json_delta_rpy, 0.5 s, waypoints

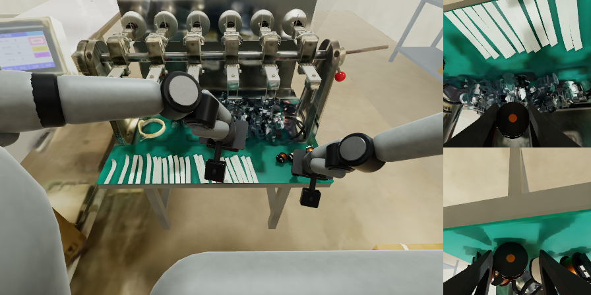R 470 -182 20, 49 -11 -86, 23 97 0, 43. L 468 49 136, 50 -12 -86, 23 97 0, 29. Base. Camera 62 61 534, 70 1 -71, 0 -100 -1

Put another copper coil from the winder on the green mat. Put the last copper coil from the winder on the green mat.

{"right": {"position": {"x": -2.5, "y": 0.8, "z": 27.7}, "rotation": {"roll": 0.0, "pitch": -0.1, "yaw": 0.4}, "grip": 0.49}, "left": {"position": {"x": -1.5, "y": -29.8, "z": -6.3}, "rotation": {"roll": 0.1, "pitch": -0.3, "yaw": -0.1}, "grip": 0.00}}
